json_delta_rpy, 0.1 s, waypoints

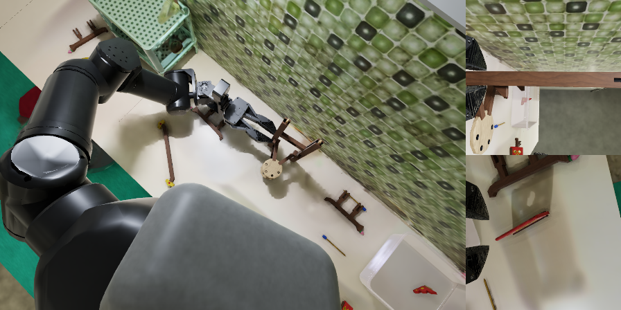R 116 -475 111, 30 16 -94, 21 95 23, 29. L 368 58 118, 13 -99 0, -99 -13 0, 16. Camera 160 37 851, 11 10 -99, 67 -74 0

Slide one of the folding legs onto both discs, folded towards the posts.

{"right": {"position": {"x": -15.2, "y": -33.0, "z": -5.0}, "rotation": {"roll": -6.4, "pitch": 0.7, "yaw": 6.4}, "grip": 0.31}, "left": {"position": {"x": -1.1, "y": 0.6, "z": -2.0}, "rotation": {"roll": 0.3, "pitch": 0.4, "yaw": -0.4}, "grip": 0.00}}
